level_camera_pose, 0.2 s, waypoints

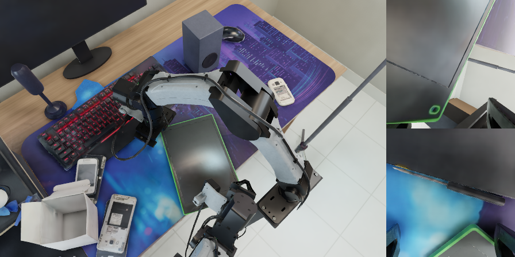R -112 752 353, -3 100 -1, 49 2 87, 82. L 135 749 168, 38 64 67, 30 -77 56, 66. Camera 766, 0 90 44, 100 0 0
R472688338497600499549502587082 L534687292538564567530423556066

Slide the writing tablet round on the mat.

R469687331497600496547505588082 L539686296539561570530420553066
